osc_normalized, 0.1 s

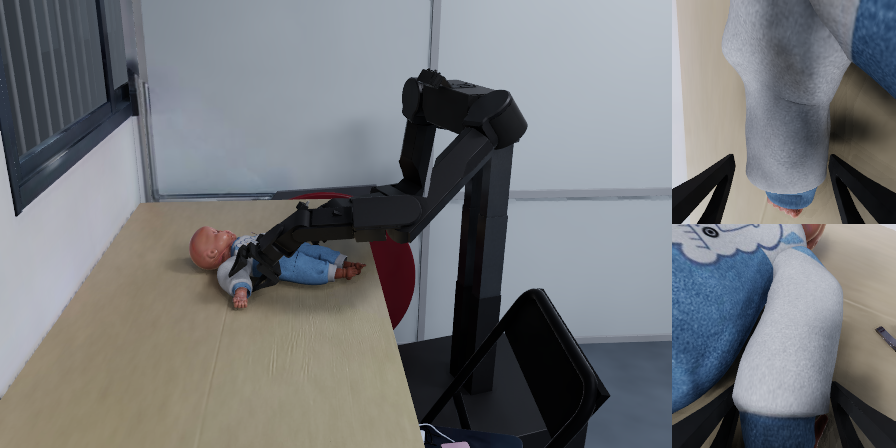R 457 -157 29, 84 -3 -55, 8 -98 17, 69. L 666 88 47, 65 -24 -72, -74 0 -67, 74. Camera 991 1685 794, -32 -88 -34, -94 34 0

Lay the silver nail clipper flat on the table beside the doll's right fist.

[-0.049, -0.001, 0.105, -0.007, 0.003, -0.002, -0.40, -0.067, 0.029, 0.073, 0.003, 0.003, 0.005, -0.51]
